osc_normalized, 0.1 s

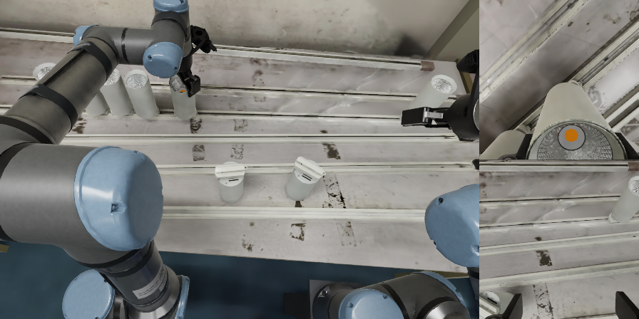R 370 -374 413, 47 -3 -88, -2 -100 2, 88. L 608 200 181, 4 9 -100, -63 -77 -9, 77. Camera 35 -9 892, 42 2 -91, 7 -100 2

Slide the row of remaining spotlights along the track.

[0.000, 0.000, 0.000, 0.000, 0.000, 0.000, -1.00, 0.007, 0.000, 0.001, 0.000, 0.009, 0.000, 0.17]
